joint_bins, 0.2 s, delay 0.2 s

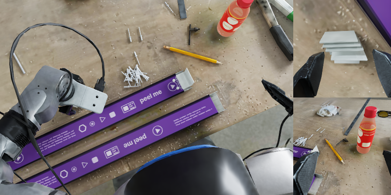R joints 18 -16 -71 -38 21 46 83, 161 -282 172, 88 38 -28, 39 -92 -5, 82. L joints -77 68 -86 -9 1 10 -69, 266 163 35, -1 -1 -100, -81 59 0, 60. Camera 102 28 708, 16 -5 -99, -31 -95 0

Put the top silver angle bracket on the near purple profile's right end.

128 128 128 128 128 128 128 255 128 128 128 129 128 127 128 186
